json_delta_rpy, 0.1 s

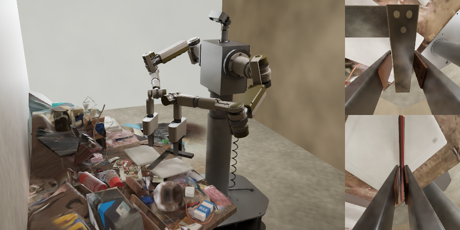R 450 23 67, 0 0 -100, -61 -79 0, 6. L 372 241 105, 0 0 -100, -71 -71 0, 33. Camera 954 1734 893, -33 -88 -34, -94 35 0

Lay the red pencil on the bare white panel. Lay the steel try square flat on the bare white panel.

{"right": {"position": {"x": -0.7, "y": 13.9, "z": -5.7}, "rotation": {"roll": 0.0, "pitch": 0.0, "yaw": -1.9}, "grip": 0.00}, "left": {"grip": 0.00}}
